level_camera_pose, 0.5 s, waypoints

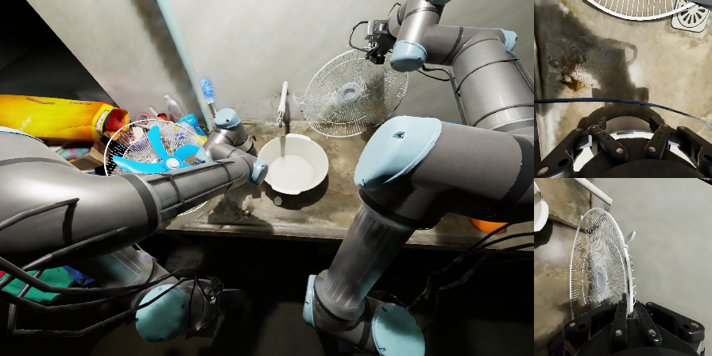R 378 380 766, 0 77 64, 5 -64 77, 9. L -71 687 458, 25 97 2, -13 1 99, 87. Camera 772, -4 86 51, 100 5 0
R594595441500577564505436577009 L482672365525597502487501599087

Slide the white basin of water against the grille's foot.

R594595441500577564505436577000 L493671366525597503488500599087
